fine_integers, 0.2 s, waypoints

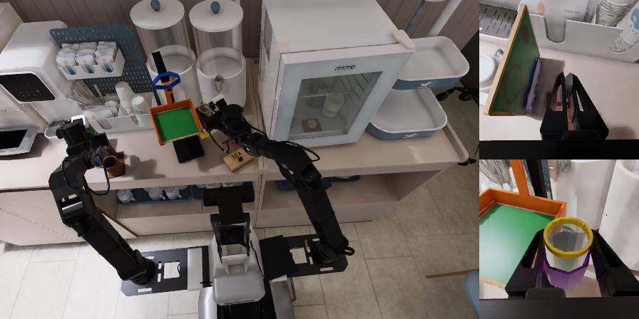R 471 57 230, 79 60 -15, 59 -80 -8, 46. L 454 469 158, 83 16 -53, 19 -98 -1, 5. Camera -162 -17 917, 51 -4 -86, -10 -100 -2
47075,5736,22988,-19970,-5784,-16750,4602,45411,46945,15844,-26597,-2468,-14653,473

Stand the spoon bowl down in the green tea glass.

46862,6438,22241,-19666,-5333,-16699,0,45466,47046,17272,-26592,-2463,-14654,0
